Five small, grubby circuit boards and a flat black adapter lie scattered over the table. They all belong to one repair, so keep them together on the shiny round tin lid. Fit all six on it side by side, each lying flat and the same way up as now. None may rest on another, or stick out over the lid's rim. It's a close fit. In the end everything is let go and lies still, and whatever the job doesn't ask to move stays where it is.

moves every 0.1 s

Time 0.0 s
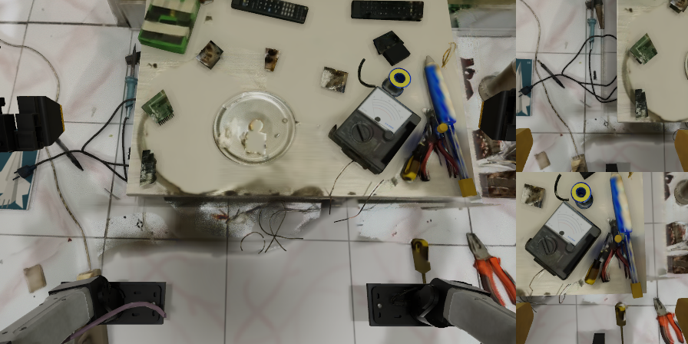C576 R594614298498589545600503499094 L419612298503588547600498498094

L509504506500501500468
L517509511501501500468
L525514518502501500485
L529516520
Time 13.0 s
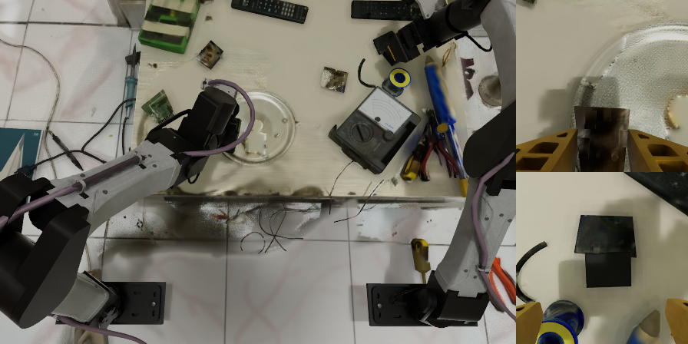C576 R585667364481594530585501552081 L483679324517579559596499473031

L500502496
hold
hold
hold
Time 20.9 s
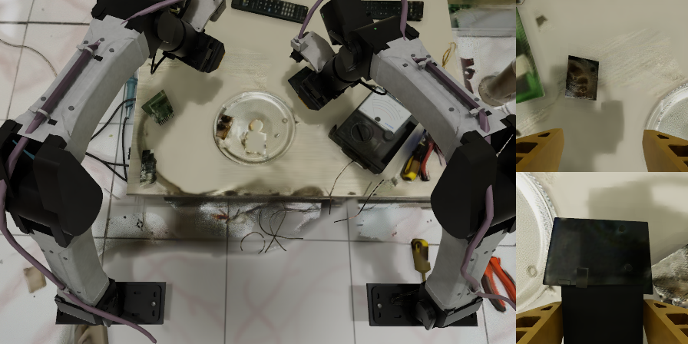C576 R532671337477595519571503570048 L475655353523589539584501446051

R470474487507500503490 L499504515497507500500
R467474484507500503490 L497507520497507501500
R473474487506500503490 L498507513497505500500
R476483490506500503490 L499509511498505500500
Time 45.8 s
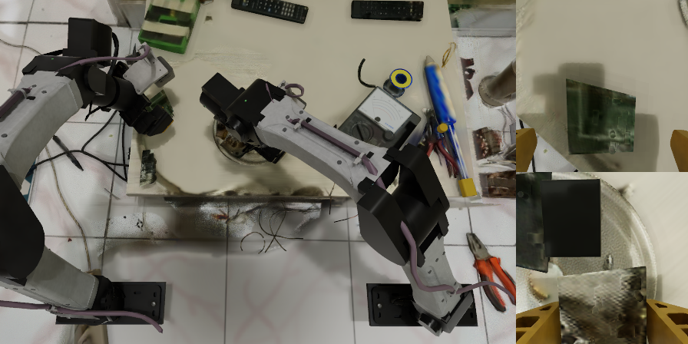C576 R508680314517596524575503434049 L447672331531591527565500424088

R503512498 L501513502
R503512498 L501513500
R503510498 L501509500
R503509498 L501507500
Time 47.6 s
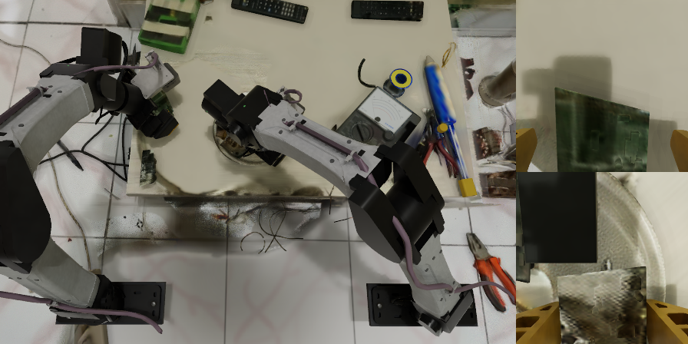C576 R508685313518596523575502434049 L448680332531592526565499424088

R501501500500500499524 L500500500501500500460
R501501500500500499524 L500499501501500500460
R501500500500500499520 L500499500500500500460
L500498500500500500460
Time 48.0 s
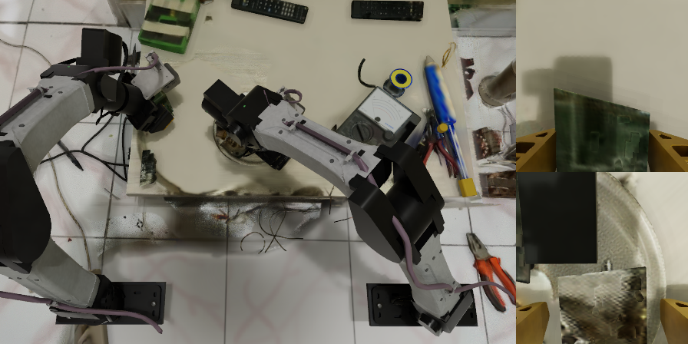C576 R508685313519596523575502434072 L448680332531592526565500424054

L500498500500500500460
L500498501500500500460
R497492503501500502500 L500491504502500500490
R494485505503500503500 L501483508503500500490
R494474505503500503500 L501472507503500500490
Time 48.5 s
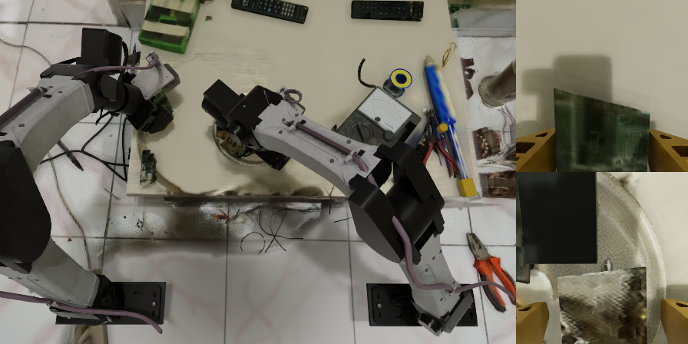C576 R508684313519596523575501434072 L448680331530592525566499424054

R495463504503500503500 L501460509504500499490
R492454506504493504500 L503454511506500499490
R491450508506485505500 L506451512508499499490
R492448507506479505500 L507453510508498499490
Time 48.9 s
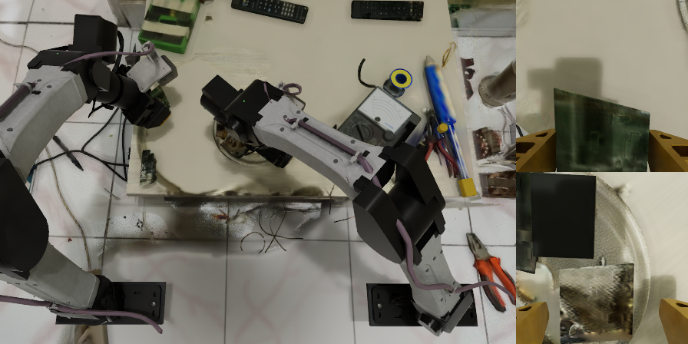C576 R509680313520595522580498439072 L449671331530592524566498425054

R493444506506475505500 L508455508507498499490
R499447503506474504500 L510460506506498499490
R504453500504473502500 L514463506506498499490
R511460498503473502500 L520470504505497499490
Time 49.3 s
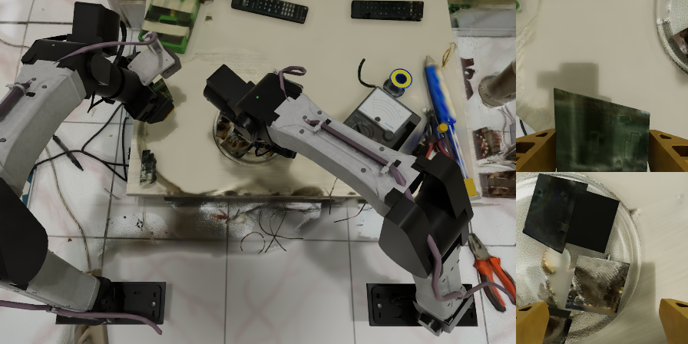C576 R510670313513595528592499461072 L453664330530592525567499425054

R514463498503473502500 L523474504505497499490
R517467496503472502500 L525477502504496498490
R518470495503472503500 L524478502504496498490
R519473493502471503500 L525479503505496498490
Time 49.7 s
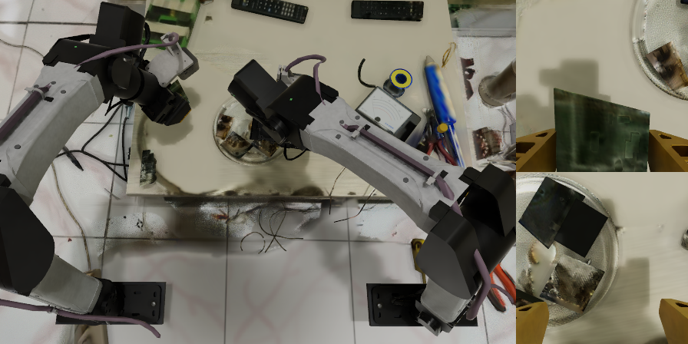C576 R517665313507595531599497485072 L461663328529593524567498426054

R520474493502471503500 L525480503505496499490
R519474493502471504500 L526481504505495499490
R518475493503470504500 L526481505506495498490
R518475493503470505500 L527481507506495498490
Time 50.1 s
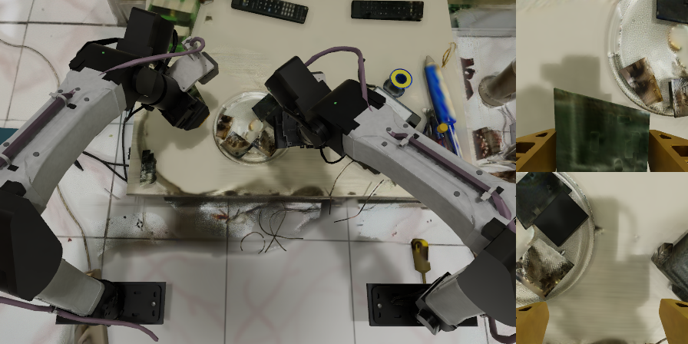C576 R527663311500595532599497511072 L470663326528593524569498427054

R517476492503470505500 L527483506506495498490
R517476492503469505500 L527484506506495498490
R516477492503469505500 L527486505505495498490
R515477491504469506500 L526487505504495498490
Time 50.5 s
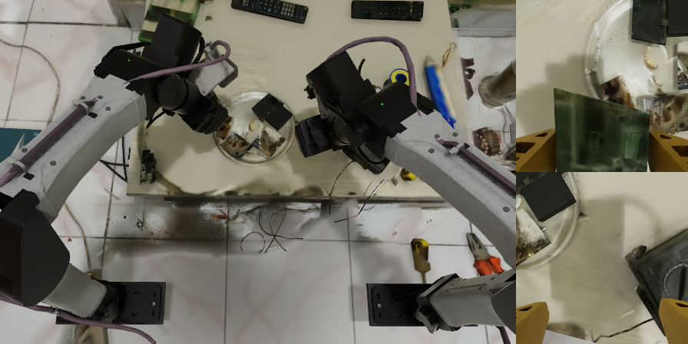C576 R535661310493595530595497533072 L478662324528593525570498429054

R514478491504469506500 L527488507504495498490
R514477491504468507500 L527493507503495499490
R514478492504468507500 L527499506503495499490
R514478490504468507500 L526502505502495499490
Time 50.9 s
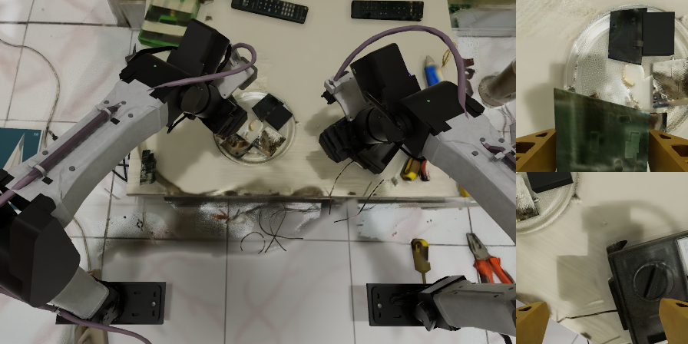C576 R545658309483595526581499558072 L488662322528592527572499431054

R514479489504468506500 L525502505502495499490
R513479489505467507500 L522502506502496499490
R512479490505469507500 L518502507503496499490
R504480491506475507500 L512499509503497499490
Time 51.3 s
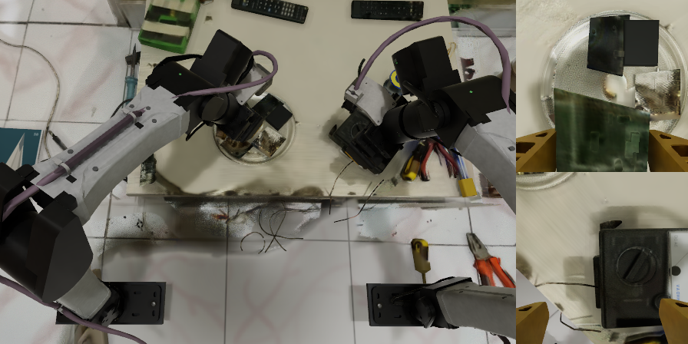C576 R553657307476595519564501577072 L494665321527593527574498432054

R501479493506478507500 L508500509503497499490
R500479494506480508500 L506502509503498499490
R502478496506482508500 L506503508503498499490
R500477498507484508500 L504505505
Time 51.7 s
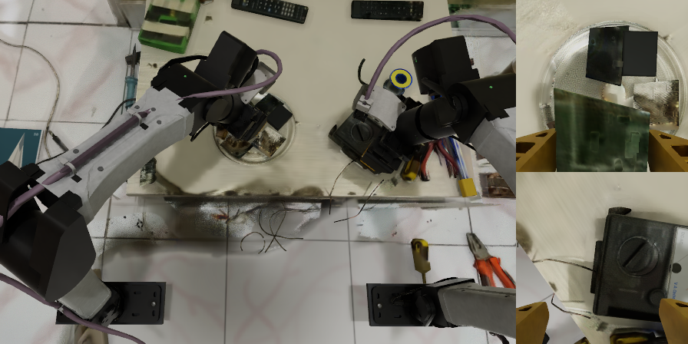C576 R558657304472595513551503586072 L496665322528592529575499433054

R496477500507487507500 L502507503
R495476502508489507500 L501510502
R496475503507489507500 L501513501
R498475503507490507500 L501515500
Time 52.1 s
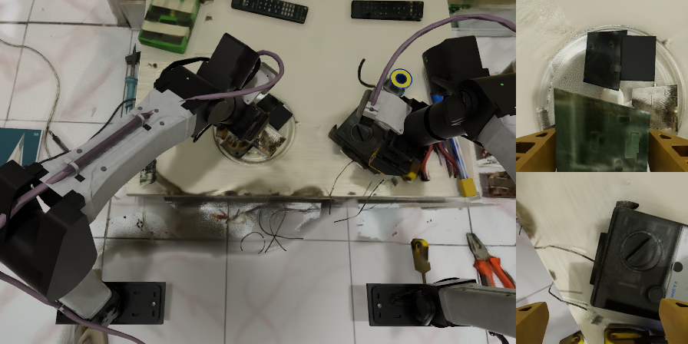C576 R560656303470595511542503591072 L497666322528591530575499434054

R497476505508490507500 L501515500
R495479504507492507500 L500511500
R492479505506494507500 L499508501
R491479505506496507500 L499506501
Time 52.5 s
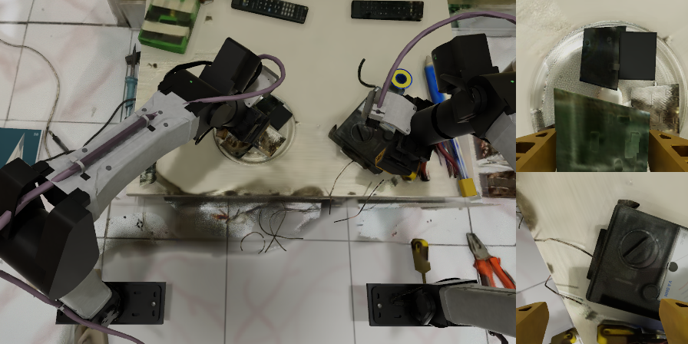C576 R561655303469594510537502593072 L497668322528591530575498434054

R491480505506498507500 L499506502
R491481505505499507500 L499506502
R491481504505499506500 L499506502
R492483504505499505500 L499506501
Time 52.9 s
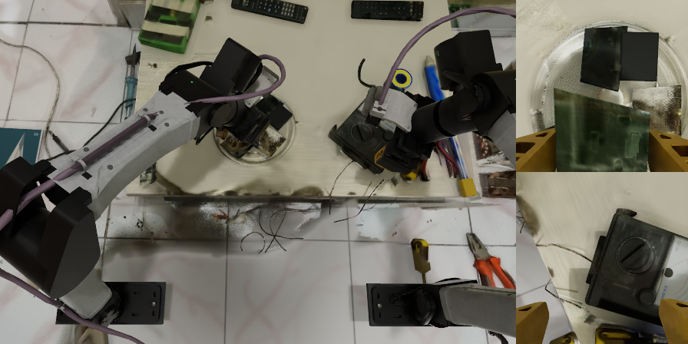C576 R560653304466593512536502593072 L497669322528591530575499434054

R495487502504499504500 L499504500
R497491500503499502500
R499495500
R500498500
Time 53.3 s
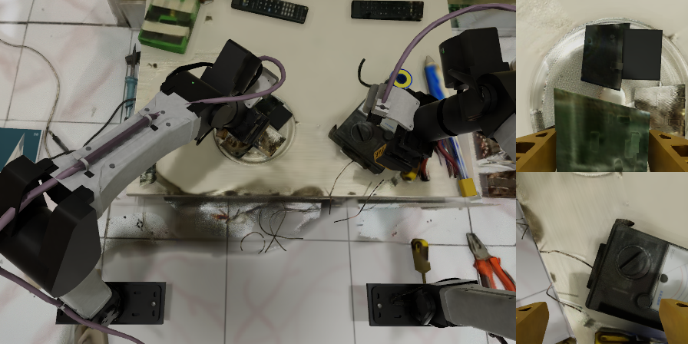C576 R559651304463592514535500594072 L497669322527592530575499434054

hold
hold
L501503499
L501507498
L501512497
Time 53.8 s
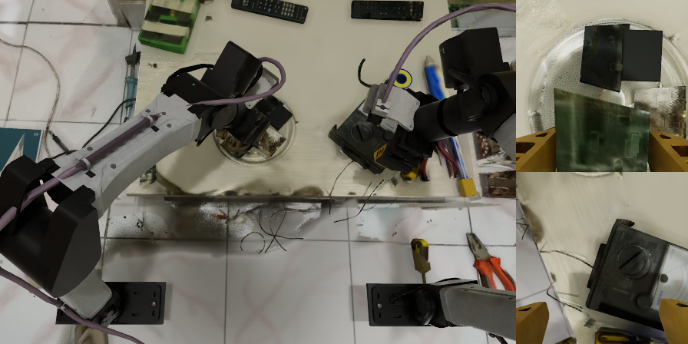C576 R559651304463592514535500594072 L497670322528591530575499434054

L501514497
L500511498
L500509499
L500508501
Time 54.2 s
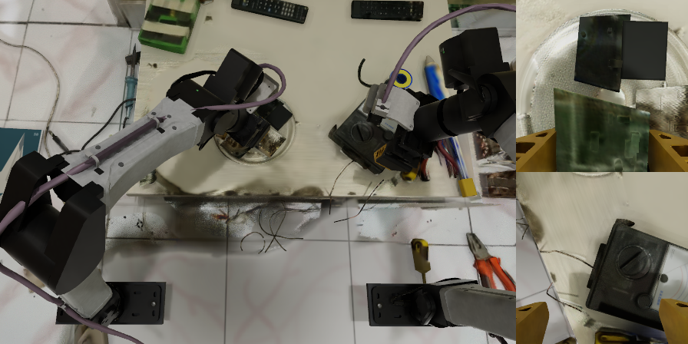C576 R559651304463592514535500594072 L497674322527591530575499434054

L500509500
L500509500
L500508500
L501507501
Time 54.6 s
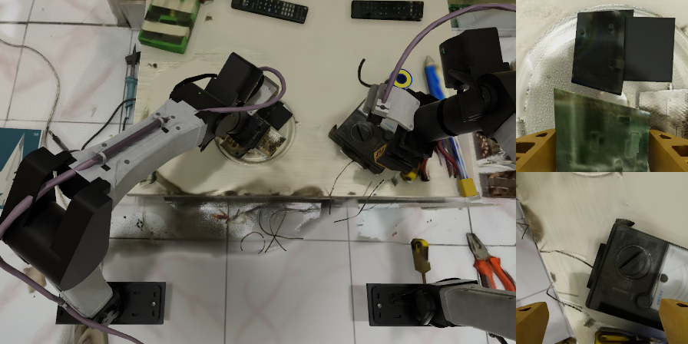C576 R559651304463592514535500594072 L497677322527591530575499434054

L500506500
L500504500
hold
hold
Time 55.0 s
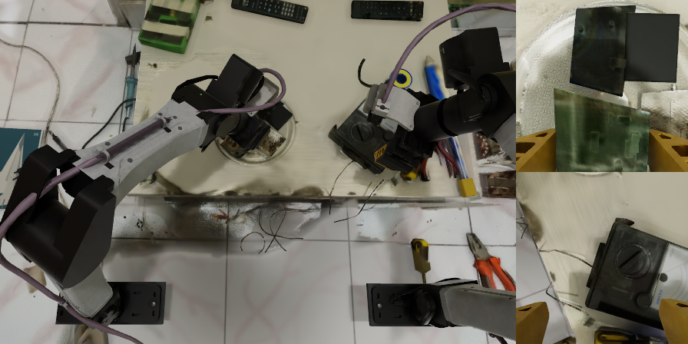C576 R559651304463592514535500594072 L497678322527592530575499434054

hold
hold
R500500500500500501521 L500500500500500500524
R500500500499500501521 L500500500500500500524
R500500500499500500509 L500500500500500500520
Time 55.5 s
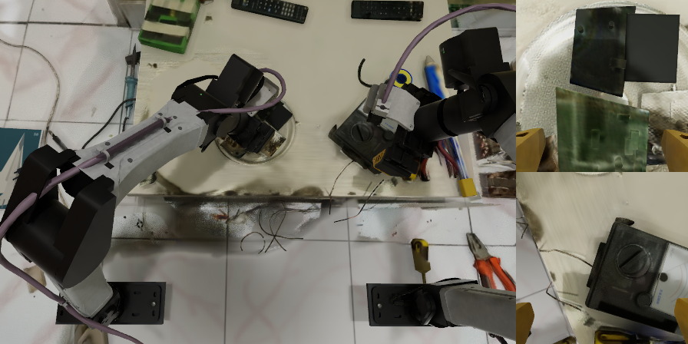C576 R559650304463592514535500594093 L497678322527592530575499434077

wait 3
L502492503501500499500
L504483506503500498500
L504472505503500498500
L504462505503500498500
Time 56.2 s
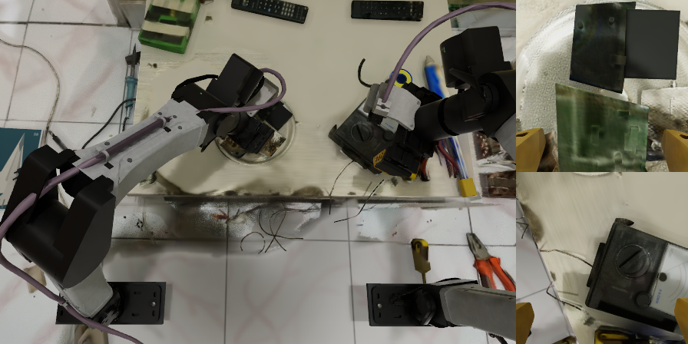C576 R559650304463592514535500594093 L497678321526592528575499434077

L500448505504500497500
L495438506505499496500
L491432506507499495500
R491502499500499501500 L483439503507499495500
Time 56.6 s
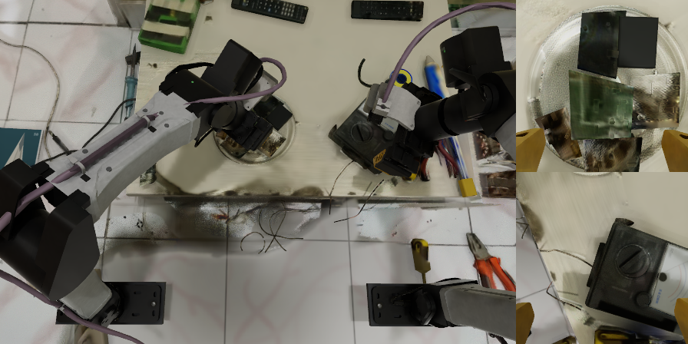C576 R559650304463592514535500594093 L495666319525593527575499434077

R483502499501497501500 L471450500506498496500
R478502499501497501500 L464460497504499497500
R468502497500496502500 L459471491502500499500
R461503497499496503500 L458479486
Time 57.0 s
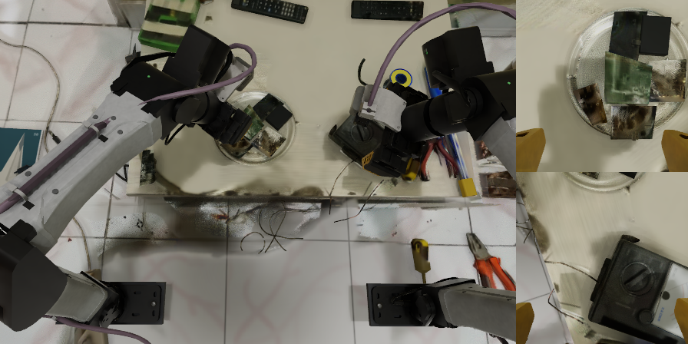C576 R551650304462591513529498596093 L484657319525592531578500438077

R457504497499496503500 L458482485500501499500
R455503498499496504500 L459481485
R454501498499496504500 L459480484501502499500
R454500498499496504500 L460481484501503499500
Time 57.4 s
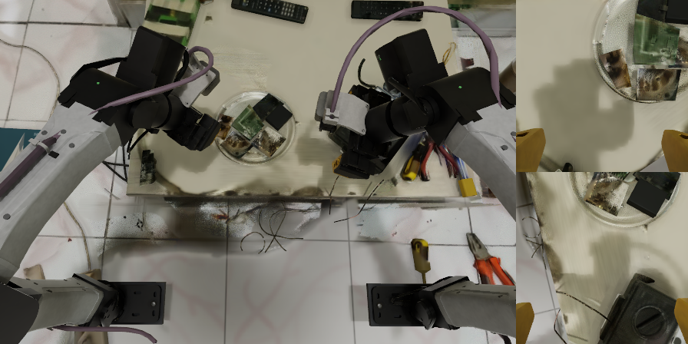C576 R537651303458590510521498598093 L470653314523592531580500440077

R454500497499496505500 L461482484501503499500
R454500497499496505500 L461482484501503498500
R454501496499496505500 L462483483500503498500
R453501496498496504500 L462481483501503498500
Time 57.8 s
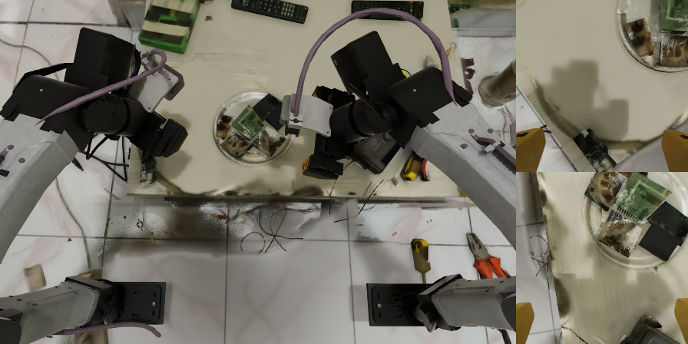C576 R523651303455589508513498599093 L456650310521593530581500442077

R453501496498496504500 L463480483502503498500
R453500496498496505500 L463480484502504498500
R454500496498495505500 L464480484502504498500
R454500495498495505500 L464480484502504498500
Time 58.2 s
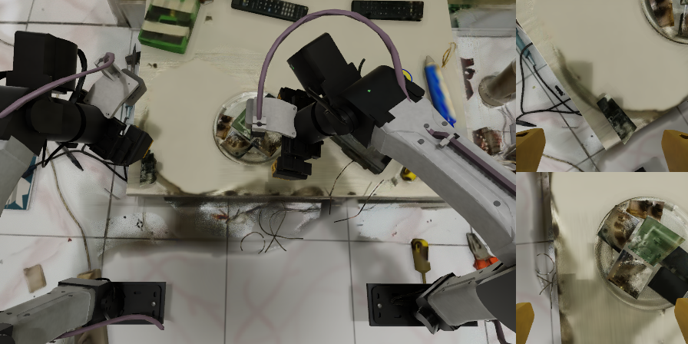C576 R508651302451587505506498600093 L442646305520594528583499444077

R453501496499495505500 L465478486504504498500
R453501494498495504500 L465474487505505498500
R453501494498495504500 L466472489506505498500
R453501494498495504500 L466470491507505498500
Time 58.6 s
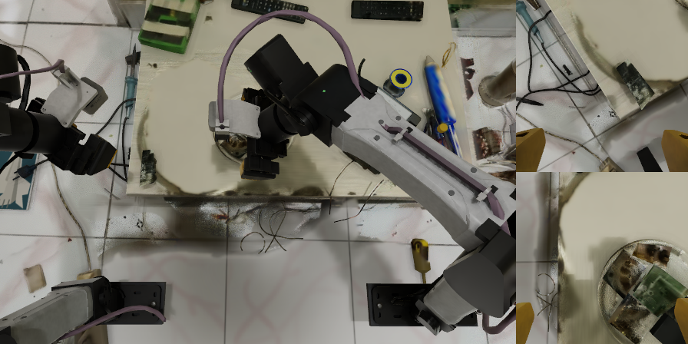C576 R493651302448585501499498600093 L428643300520595525584497446077

R454502494497494504500 L466469492508505498500
R453502494497494504500 L466469491508505498500
R455503492497494503500 L466470492508506499500
R454503491497494503500 L471474494508506499500
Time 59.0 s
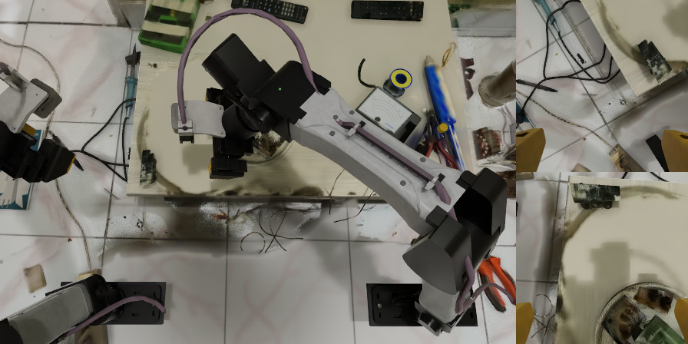C576 R480651302445583498492497600093 L416638297520594527585497447077

R454503491497494503500 L476479496507506499500
R455503491497494504500 L480482496506506499500
R457509491496494503500 L489484498505505499500
R462513490496494503500 L496486501505505499500
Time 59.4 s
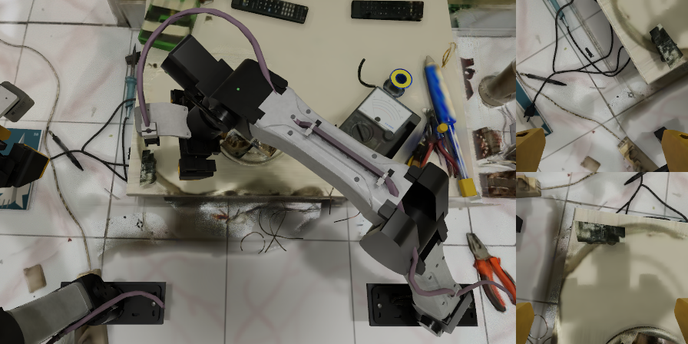C576 R464651301442581493484497599093 L408635294520594528584498445077

R467516490497494502500 L501488502505504499500
R474515490497495502500 L501489502505502498500
R481510492497496502500 L501489501505502498500
R486510492497497501500 L502489501504501498500
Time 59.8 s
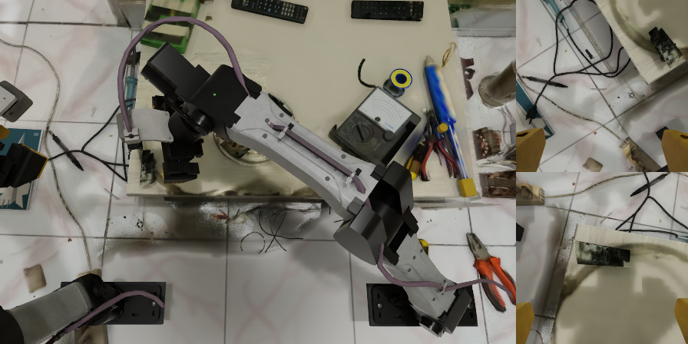C576 R457655300441580489480498598093 L408634295521593529583499444077

R488511493498498501500 L502490501504501499500
R488514492498498500500 L502493501503501499500
R488515492498497500500 L501496500
R488515492498497501500 L500497500
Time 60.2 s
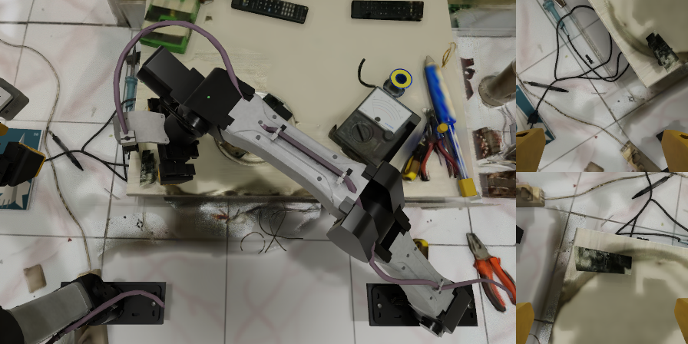C576 R455657300440579488479498598093 L409632295523592531582499443077

R490514492498498501500 L500498499
R490512492
R492515491497498499500
R494516491497498498500
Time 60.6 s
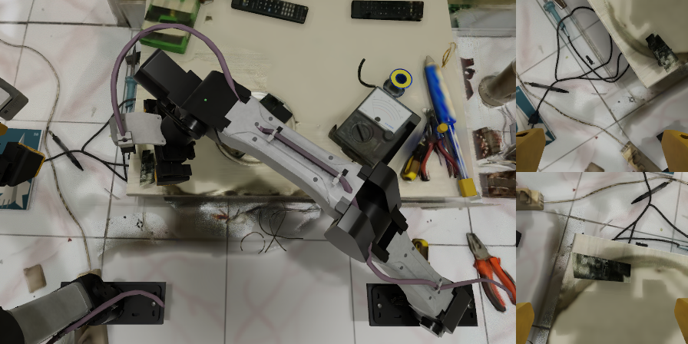C576 R453658300439578488478497597093 L409632295523592531582499443077

R495514492497498499500
R496509493
R496506493
R496506493
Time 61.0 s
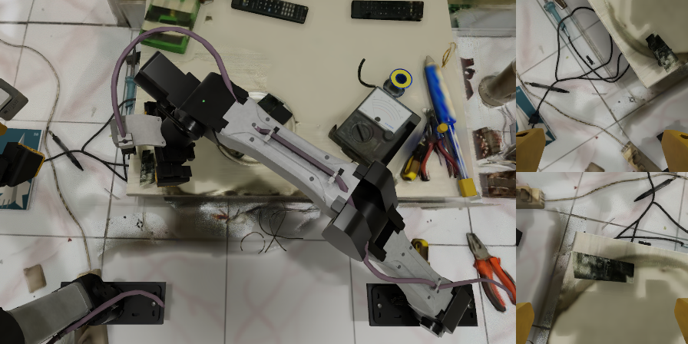C576 R452659299440579487478498597093 L409632295523592532582500443077

R497506493
R497506494
R498507495
R500507497
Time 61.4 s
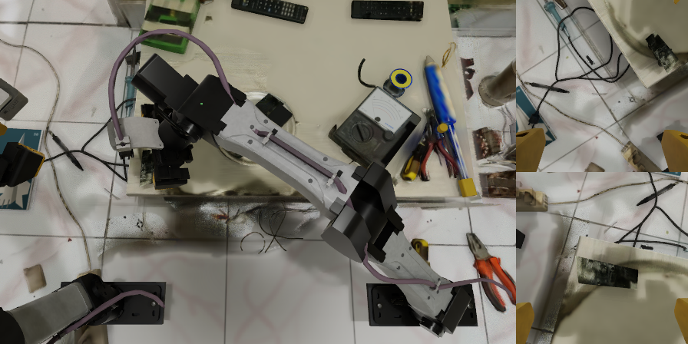C576 R451659298439578486476498597093 L409632295523592532582500443077

R501508499
R502507499
R501505500
R501502500
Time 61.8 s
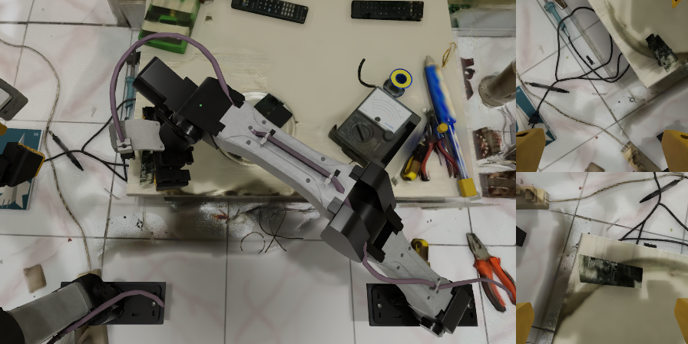C576 R451661298440578485476500597093 L409632295523592532582500443077

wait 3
R500498501
R500498501
R500498501
R500498501
R500498501
R500498501
R500498501
R500498501
R500498501
R495506501
R491515501
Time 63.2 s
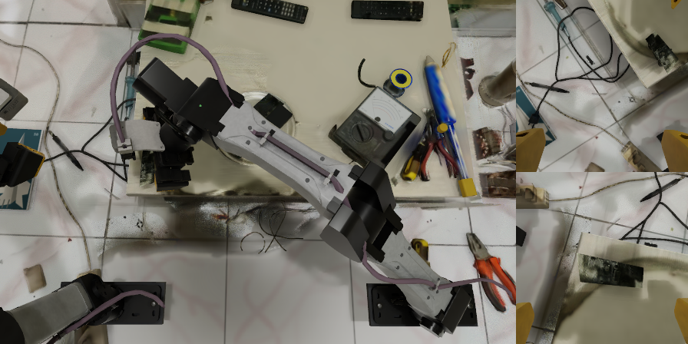C576 R451662298440578485476500597093 L409632295523592532582500443077

R486524500500501500500
R485529498
R488523497
R490518499
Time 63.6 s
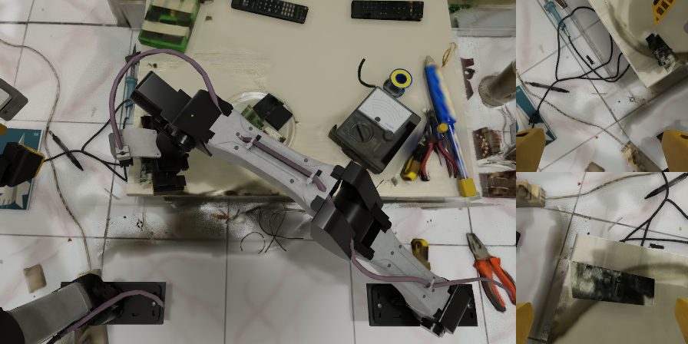C576 R448670297440579484476501597093 L409632295522592532582500443077

R490512502
R489509503503502501500
R490508502503501500500
R492507501
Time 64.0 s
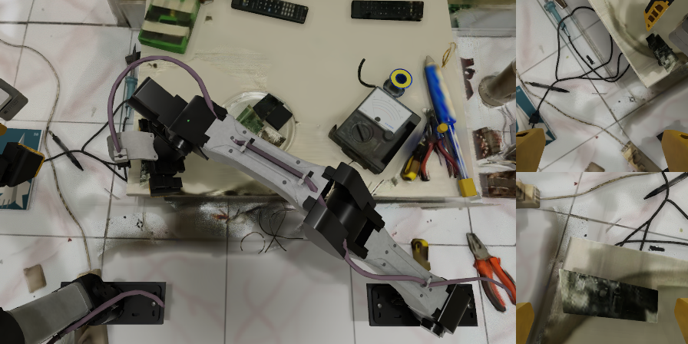C576 R445674297440578485477501597093 L409632295522592532582500443077

R494508501
R495508501
R495507502
R494507502
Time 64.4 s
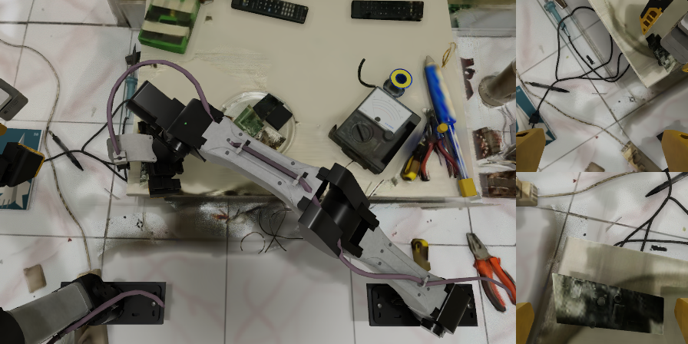C576 R444677297440579485477501597093 L409632295522592532582500443077

R494506501
R495503501
R495500502
R496498502
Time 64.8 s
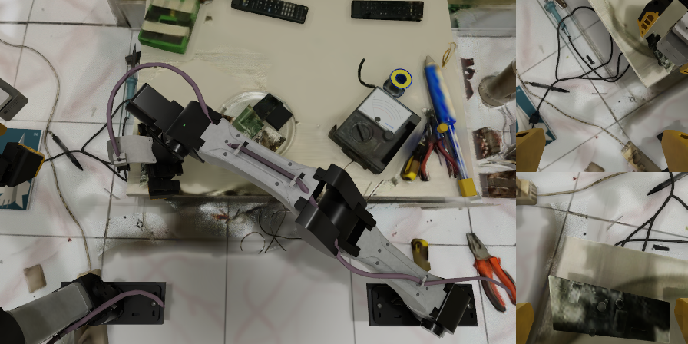C576 R443678297441579485477501597093 L409632295522592532582500443077

R496499502
R497499502
R497499502
R497499501
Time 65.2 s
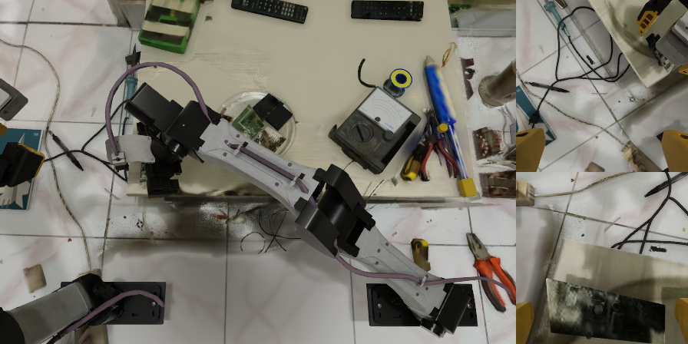C576 R443678297440579486477500597093 L409632295522592532582500443077

R499500501
hold
hold
hold
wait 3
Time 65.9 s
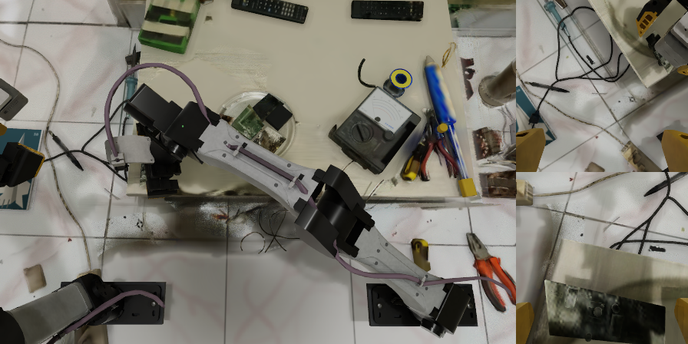C576 R443678297441579486477500597093 L409632295522592532582500443077

R500499500500500501460
R500500500500500501460
R502501499499500499460
R503502498498500498460
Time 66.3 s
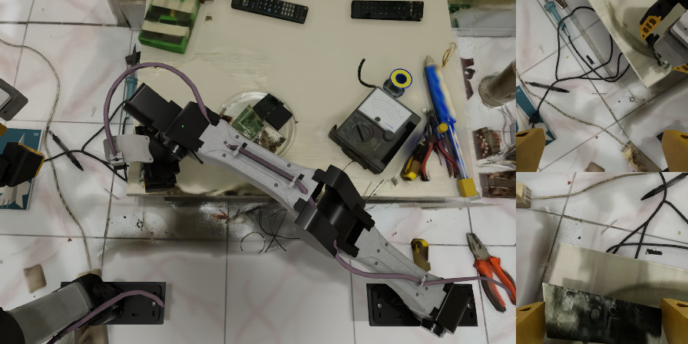C576 R442678298440579487477499597072 L409632295522592532582500443077

R503502498499500499460
R501497499
R503493499
R504485498
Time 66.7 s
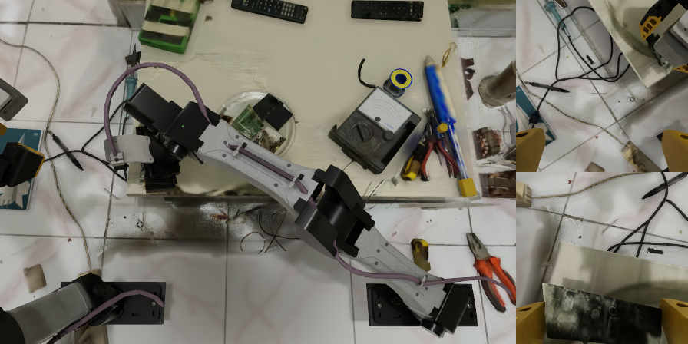C576 R442678298440579487477499597072 L409632295522592532582500443077

R504476498500500501490
R503456499501506502490
R502438501501512503490
R511427510502519503490
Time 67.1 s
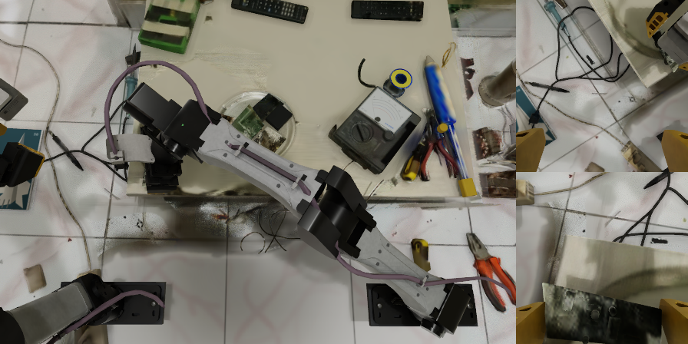C576 R445675297443581488484503599072 L409632295522592532582500443077

R517420520504523506490
R515433518504518506490
R522454521503517504490
R531477528501518501490
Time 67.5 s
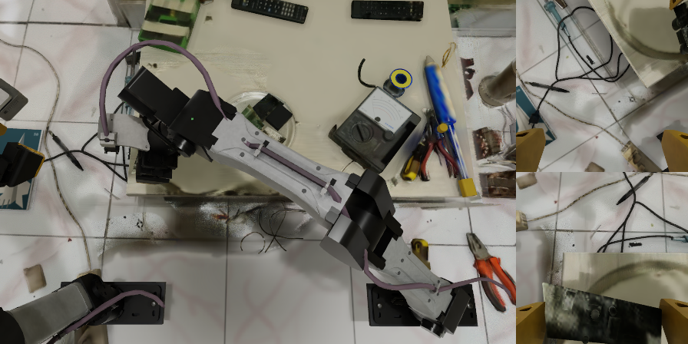C576 R448660300438579500500500600072 L409632295522592531582500443077

R535487529500517499490
R536483532501519500490
R536476532503519502490
R532472527503517503490
